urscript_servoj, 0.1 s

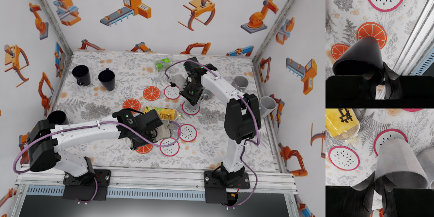R joints 24 110 90 -60 -7 -39, 347 -163 105, 11 18 -98, 89 -46 2, 10. L joints -64 81 62 -54 -2 12, 128 73 120, 14 -25 -96, -97 -25 -7, 11. Camera -168 -2 953, 49 -2 -87, 2 -100 3
servoj([0.4164, 1.9133, 1.5699, -1.0445, -0.1255, -0.6836]) # right
rq_move(229) # right
servoj([-1.1151, 1.4129, 1.0801, -0.9415, -0.0396, 0.2098]) # left
rq_move(226) # left

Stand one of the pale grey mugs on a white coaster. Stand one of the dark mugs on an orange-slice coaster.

servoj([0.4235, 1.8977, 1.5769, -1.0334, -0.1294, -0.6926]) # right
rq_move(255) # right
servoj([-1.1179, 1.4302, 1.0851, -0.8980, -0.0681, 0.2083]) # left
rq_move(255) # left
